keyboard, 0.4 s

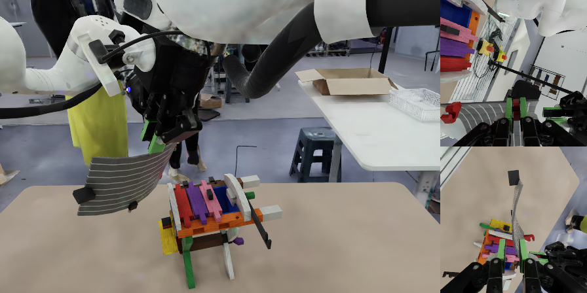R -102 199 438, -41 89 22, -52 -42 74, 21. L -96 250 539, 42 42 -80, 42 -87 -24, 11. Camera 567, -1 44 90, 100 2 0

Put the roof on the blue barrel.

R> a10 f8 i1 q2 x1 L> x10
